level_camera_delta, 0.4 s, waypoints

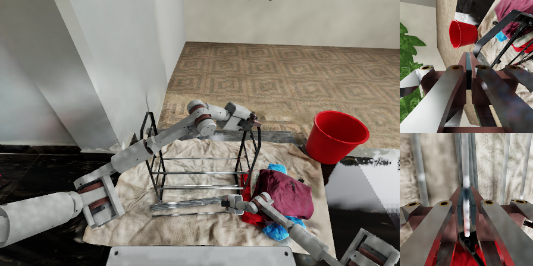R 132 1012 474, -23 85 48, -3 -50 87, 8. L 219 491 540, 73 55 40, -49 83 -26, 0. Base. Camera 1051, 0 71 71, 100 0 0

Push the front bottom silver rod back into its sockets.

R505501500500500500492 L499505500498500503500 B500500500
